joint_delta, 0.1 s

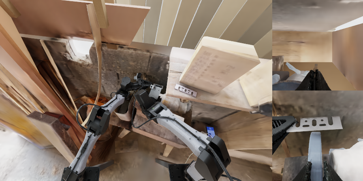R joints 38 106 82 -29 48 44, 433 -135 173, 77 -35 -54, -41 -91 2, 15. L joints -28 159 127 37 53 -95, 539 -126 137, 15 -99 5, 2 5 100, 4. Camera 110 -3 785, 50 -2 -87, -2 -100 1

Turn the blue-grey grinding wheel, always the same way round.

R545479503377508590499 L500502501500499500496
